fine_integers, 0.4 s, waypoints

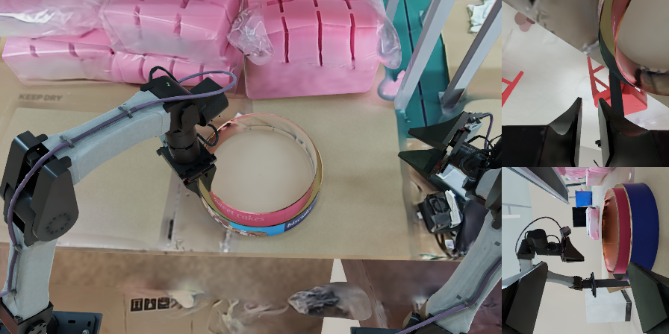R 420 -383 171, 58 82 -5, -2 -4 -100, 87. L 288 63 181, -7 0 -100, 63 -77 -5, 17. Camera -86 -83 987, 47 5 -88, 5 -100 -3
42026,-38317,17123,-15609,4944,-4760,8700,28799,6350,18092,-29322,-10496,1002,1730

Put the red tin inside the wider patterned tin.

42026,-38317,17128,-15608,4941,-4760,8700,28473,7262,20089,-29523,-10423,567,1806
